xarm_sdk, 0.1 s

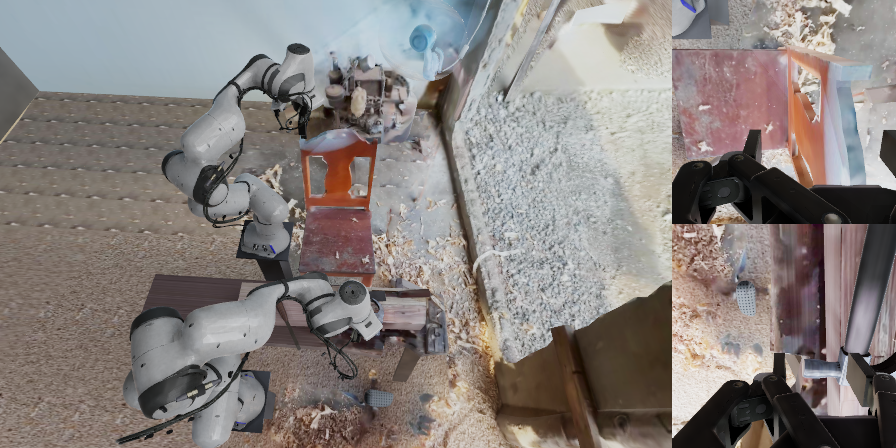R 391 -93 225, 10 0 -99, 8 100 1, 51. L 146 601 441, -3 5 -100, 1 100 5, 88. Camera 333 -379 1391, -3 51 -86, 100 7 0
right.set_servo_cartesian([391.4, -92.9, 225.3, 179.5, 6.0, 175.5])
right.set_gripper_position(491)
left.set_servo_cartesian([146.4, 601.0, 441.5, 177.2, -1.5, 179.3])
left.set_gripper_position(847)

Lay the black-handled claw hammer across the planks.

right.set_servo_cartesian([406.1, -56.1, 200.9, 179.9, 3.4, 173.6])
right.set_gripper_position(489)
left.set_servo_cartesian([149.8, 598.6, 439.6, 178.3, -0.9, 179.7])
left.set_gripper_position(850)
